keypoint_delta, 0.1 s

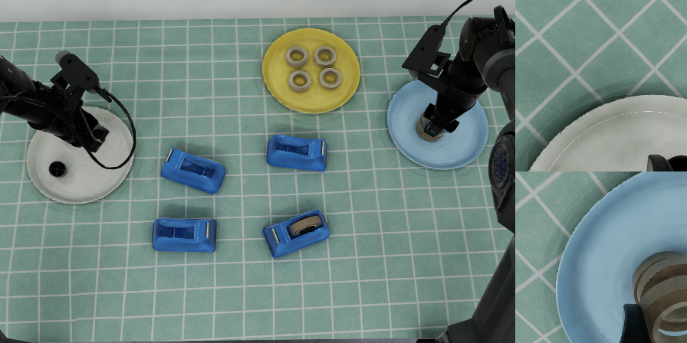R 335 797 407, 0 100 -1, 58 1 82, 50. L -251 801 380, 35 91 21, 71 -11 -69, 24. Camera 858, 3 93 36, 100 -3 0

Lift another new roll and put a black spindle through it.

R502490501503501507496501497 L499495500497500503503499497
